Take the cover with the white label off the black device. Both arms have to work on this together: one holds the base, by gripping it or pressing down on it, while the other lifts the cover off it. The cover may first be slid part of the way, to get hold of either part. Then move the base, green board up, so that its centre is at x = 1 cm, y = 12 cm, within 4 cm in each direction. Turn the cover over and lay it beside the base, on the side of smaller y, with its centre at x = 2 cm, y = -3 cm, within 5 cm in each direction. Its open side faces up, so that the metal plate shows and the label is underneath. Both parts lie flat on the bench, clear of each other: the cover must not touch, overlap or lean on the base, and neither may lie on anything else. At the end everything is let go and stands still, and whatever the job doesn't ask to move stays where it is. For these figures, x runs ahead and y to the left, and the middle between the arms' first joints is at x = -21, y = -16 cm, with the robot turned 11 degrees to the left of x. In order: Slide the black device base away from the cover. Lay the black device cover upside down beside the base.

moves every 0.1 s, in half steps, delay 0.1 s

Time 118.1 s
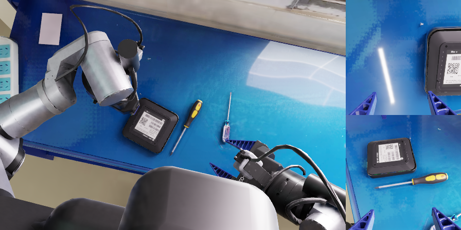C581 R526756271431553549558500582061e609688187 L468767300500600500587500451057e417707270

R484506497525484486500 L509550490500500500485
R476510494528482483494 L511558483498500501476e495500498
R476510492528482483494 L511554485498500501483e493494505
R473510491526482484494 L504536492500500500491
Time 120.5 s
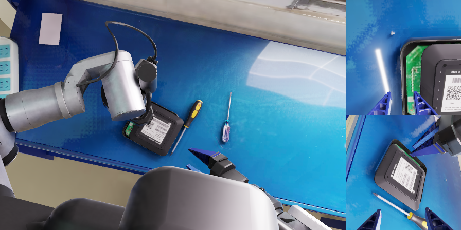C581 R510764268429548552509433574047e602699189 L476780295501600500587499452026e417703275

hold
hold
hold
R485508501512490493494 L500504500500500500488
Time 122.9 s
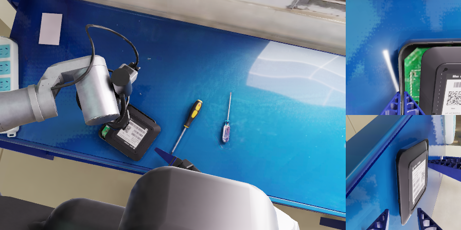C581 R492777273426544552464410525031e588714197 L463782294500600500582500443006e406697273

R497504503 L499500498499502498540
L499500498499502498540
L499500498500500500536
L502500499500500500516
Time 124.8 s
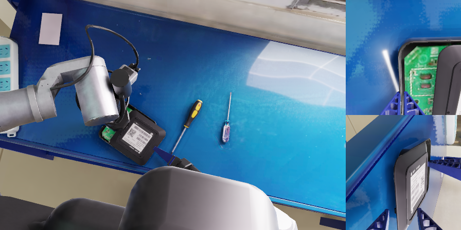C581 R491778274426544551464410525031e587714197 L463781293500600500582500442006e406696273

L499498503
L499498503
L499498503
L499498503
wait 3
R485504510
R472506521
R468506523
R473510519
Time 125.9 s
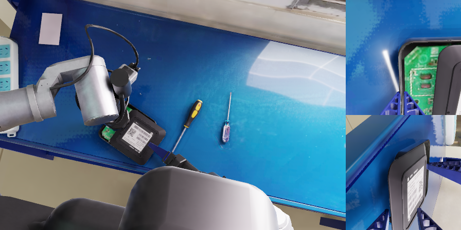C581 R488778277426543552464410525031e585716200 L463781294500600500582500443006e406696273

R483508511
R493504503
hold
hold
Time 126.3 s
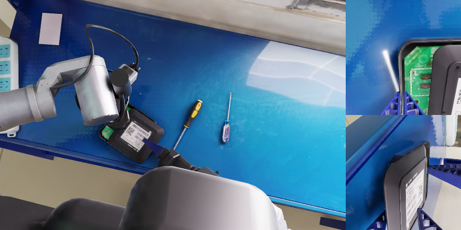C581 R485779279426544552464410524031e582718203 L463781294500600500582500443006e406696273

R499502498498498501470
R499502498498498501470
R500500500500500500484
R503506497498500501484
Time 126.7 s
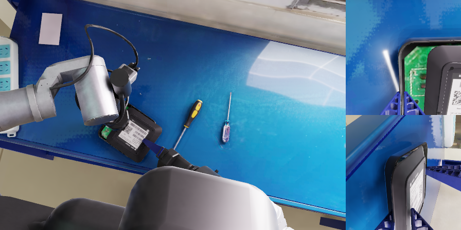C581 R484779279425543551465410524017e583718204 L462781294500600500582500443006e406696273

R503506497498500501484
R502494499
R501482502
R499468503
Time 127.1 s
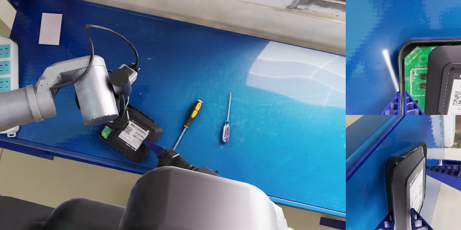C581 R484778279426543551465410525017e584717204 L462781294500600500582500443006e406696273

R496458501500500500485
R501446497500498500487
R505436496501496502490
R512428493503496501493
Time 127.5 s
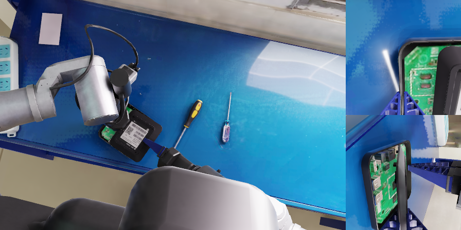C581 R485770279426545551464411526008e589713208 L462781294500600500582500443006e406696273

R509414490503496503493
R507424491501496504493
R504438492501494504493
R500464496
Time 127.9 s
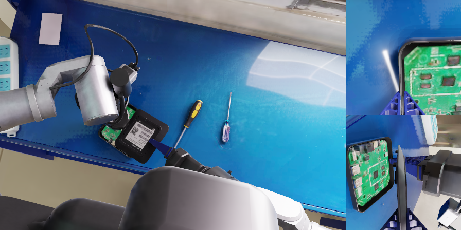C581 R489757277425545549463411525008e597707211 L463781294500600500582500443006e406696273

R496482500
R493490498
R494490500
R494490500
R494492500
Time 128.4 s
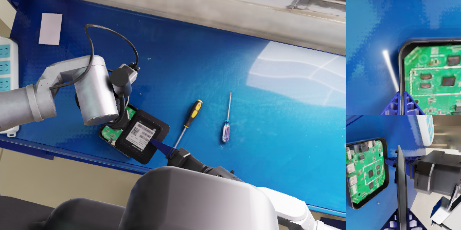C581 R489755277425544549463410525008e599705213 L463781294500600500582500443006e406696273

R496494500
R498496501
hold
hold
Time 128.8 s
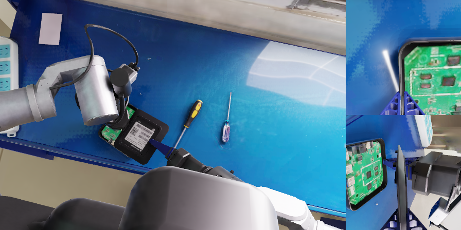C581 R489754276424544548464410524008e599705213 L463781294500600500582500443006e405696273

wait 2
R503500503488508502493 L494500502
R507502508474514505493 L491500504
R508500510470516505493 L484500508
R507500508470514505493 L477500513
R503500503452530525493 L468500516
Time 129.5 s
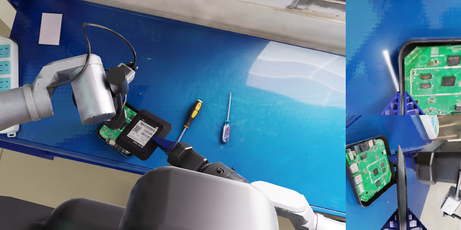C581 R490754278427550547470415544008e599704216 L460781295500600500582500442006e404695273

R503500501433548542493 L464500518
R501498502425556550493 L460500519
R501498504426556549493 L456500521
R501498504426554549493 L456500521
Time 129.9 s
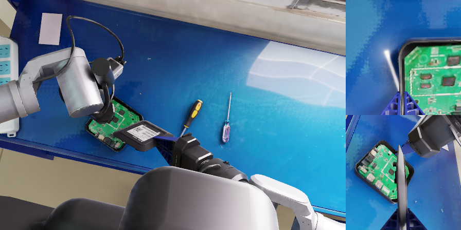C581 R490754278428551547514445582008e597707213 L453781298500600500581500442006e400692272

R503500501424554548493 L456500521
R504500505426556547493 L458500520
R503500503426556549493 L460500519
R503502501425554550493 L466502517
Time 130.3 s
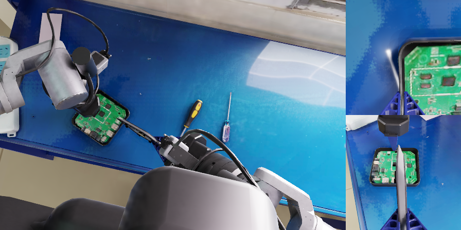C581 R490754278428551547558508581008e593711207 L445781302500600500581500442006e396688270

R505504502424554548493 L470504516
R506504504424556548493e450528452 L478506510
R505504502424556548493e444526448 L486506507
R505506502424556548493 L493504503
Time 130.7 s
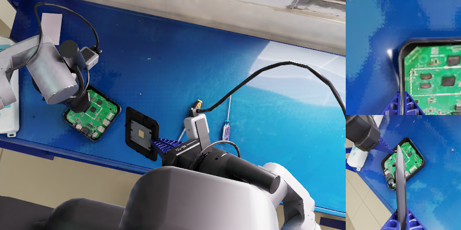C581 R490753278428551547568566532008e585716198 L440782304500600500582500442006e395687269

R505506502424554548493 L494500502
R501532502452542531493 L494500502
R494558502478530515493 L496500501
R492576495485524510494 L496500501
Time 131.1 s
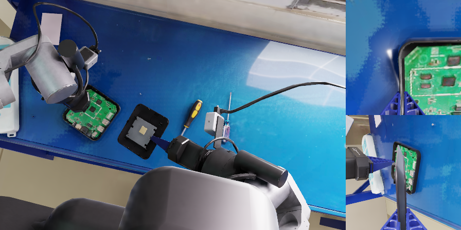C581 R490757279430551550548586480008e574719190 L440782304500600500582500442006e394687269

R492574495486522507493 L496500501
R496552495489514504493
R496542495494504502494
R499542496
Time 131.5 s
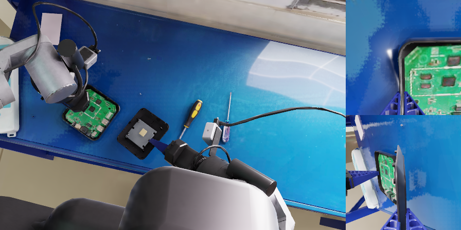C581 R489769279434552555540586468008e568720186 L440782304500600500582500442006e394687269

R498542494
R499534496
R499528496
R502528493
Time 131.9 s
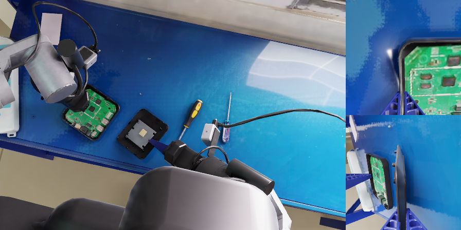C581 R488774280434550555539586468008e568721188 L440782304500600500582500443006e394687269

R503530490
R503528490
R505528490
R504530488
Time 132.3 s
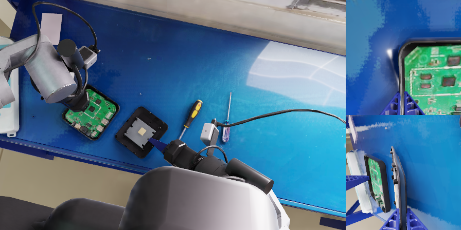C581 R488777280434550556539587469009e569721189 L440782304500600500582500443006e394687269

R504530488
R504526488
R504520488
R504518488
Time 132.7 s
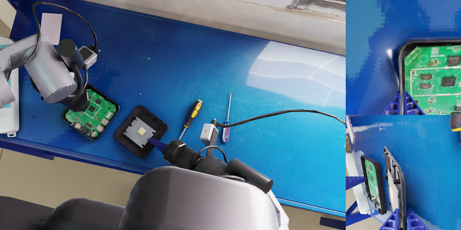C581 R488779281434550556539587469010e569721190 L440782304500600500582500443006e394687269

R504516488
R504516488
R504516488
R504516488
R504516488
R504514488
R502514489
R502514489
R502512489
R503512490
R503512490
R502512489
R503512490
R503512490
R503510490
R503510490
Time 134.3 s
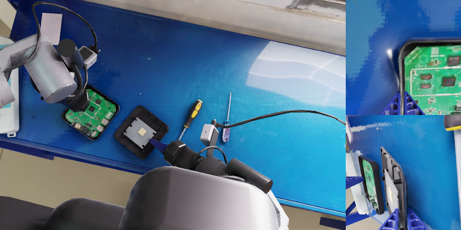C581 R488780280434551555539586468011e569721190 L440782304500600500582500443006e394687269

R501510491
R501510491
R501508491
R502508493
R502508493
R501508491
R501508491
R502508493
R502508493
R502508493
R502506493
R502506493
R502506493
R502506493
R502506493
R502506493
R502506493
R500506494
R499502496498500501514 L500500500500500500517
R497496497 L500500500500500500517
R505488496500500500506 L500494500500500500519
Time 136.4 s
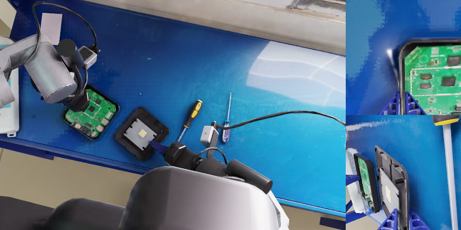C581 R488781279434552554540585467017e569721189 L439782304500600500582500443014e394687269

R514484493 L500488500500500500508
R524478491 L502478499500500500509
R526470488 L504470500500500500506
R527456488 L505460502500502500509
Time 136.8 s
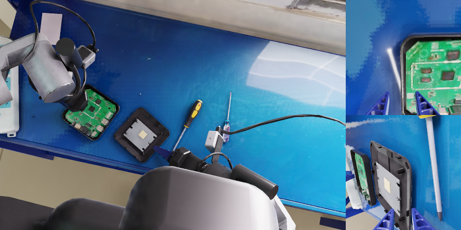C581 R492780275434553553542585466020e572719186 L439779304500600500582500443031e393685269

R527444488 L503454503502502499506
R521436494503504503515 L503452503502500499509
R516434496503502503515 L504452500499500498506
R509438501505502502524 L504460500499500498509
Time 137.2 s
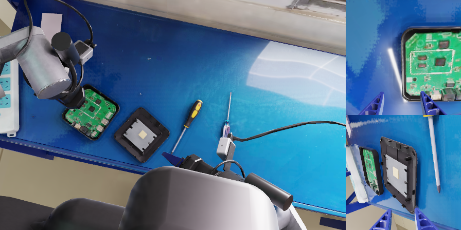C581 R497771270434553553541584466029e576715180 L439770304500600500582500443042e391681270

R508448505505502502517 L501468502502500499506
R503466507503502503509 L503482501
R502480510 L503492501
R497486510 L504498499
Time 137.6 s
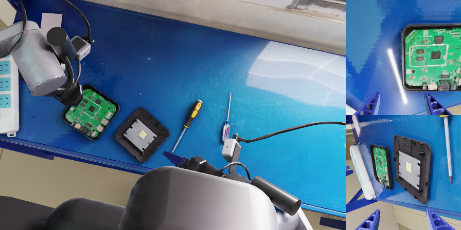C581 R499765269434553553541585466050e578713177 L439765305500600500582500443049e390677270

R497486510
R498488511
R498488511
R499490509
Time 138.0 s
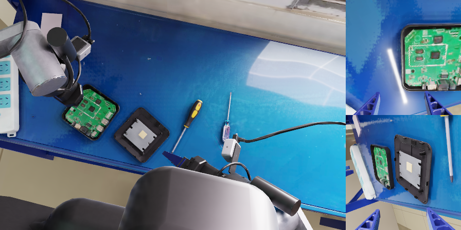C581 R499765269434553554541585466050e578713177 L439765304501600500582500443049e390677270

R498492505
R499496503
hold
hold
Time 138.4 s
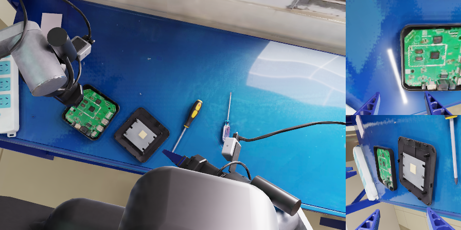C581 R499764270434552554540585467050e577713177 L439765304501600500582500443049e390677270

hold
hold
hold
hold
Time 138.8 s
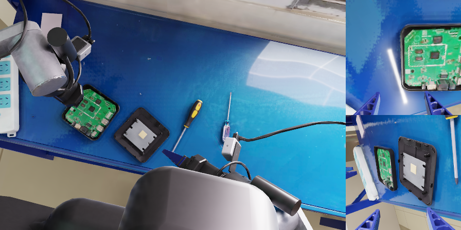C581 R499764270434552555540586467050e577713177 L439765304501600500582500443049e390677270

hold
hold
hold
hold
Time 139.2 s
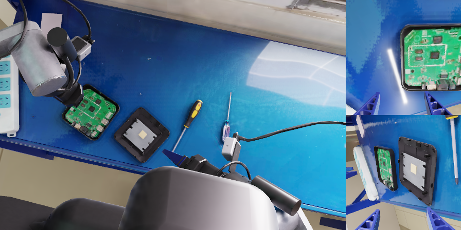C581 R499764270434552555540586467050e577713177 L439765304501600500582500443049e390677270

hold
hold
hold
hold
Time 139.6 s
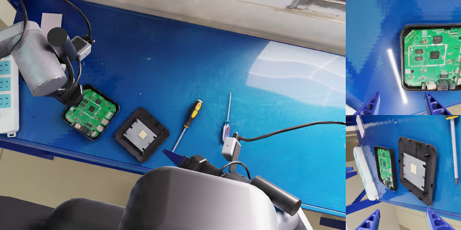C581 R499764270434552555540586467050e577713177 L439765304501600500582500443049e390677270

done
